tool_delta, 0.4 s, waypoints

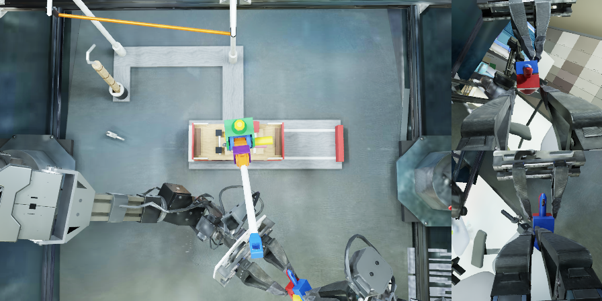R 126 605 -190, -72 70 4, 60 58 55, 0. L 95 652 -180, 77 -36 -52, -63 -55 -55, 25. Camera 857, -2 100 8, 100 2 0

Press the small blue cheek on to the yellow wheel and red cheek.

R499507510496502501500 L517496502500501501475
